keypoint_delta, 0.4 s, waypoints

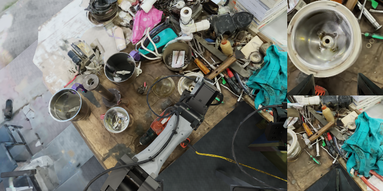R 284 635 110, -3 61 79, 100 0 5, 0. L 68 780 188, 12 87 47, 90 11 -42, 49. Camera 937, -16 95 25, 99 17 0

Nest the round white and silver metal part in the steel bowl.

R500504496497506495497506496 L525503508513496500508495510
